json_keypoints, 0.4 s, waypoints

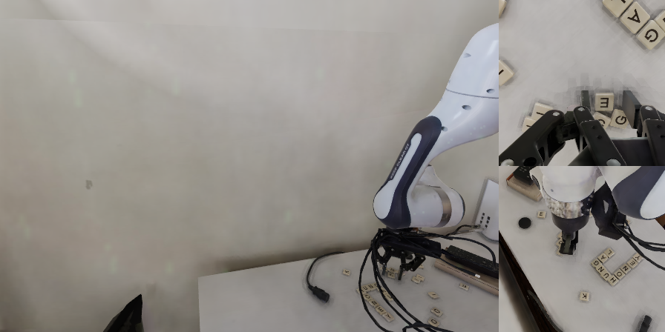R 516 -92 15, 0 -1 -100, 75 66 -1, 38. Camera 113 523 545, 89 -34 -30, -36 -93 0
{"arm": {"points": [515.5, -90.9, 135.4, 494.1, -111.5, 15.6, 537.7, -73.2, 15.3]}}

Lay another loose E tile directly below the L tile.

{"arm": {"points": [515.1, -89.3, 133.7, 492.7, -108.1, 13.7, 536.5, -69.3, 13.7]}}
